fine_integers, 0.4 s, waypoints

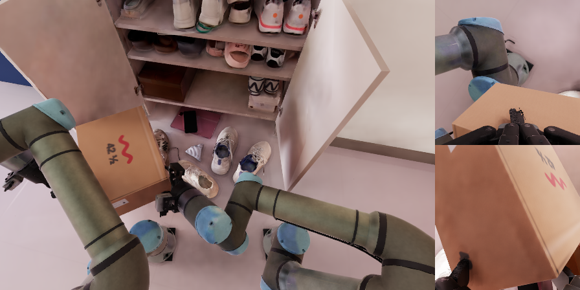R 154 180 370, 61 56 -56, 71 -9 70, 88. L 91 427 411, -19 -43 -88, 84 39 -37, 0. Camera -139 7 1063, 53 0 -85, 1 -100 0
15369,18021,37005,17290,20358,14099,8760,9065,42748,41124,15262,25708,-7378,20

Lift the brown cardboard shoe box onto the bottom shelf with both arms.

15547,16617,36709,17959,19467,13816,8760,11788,41307,41074,16392,24971,-7034,9
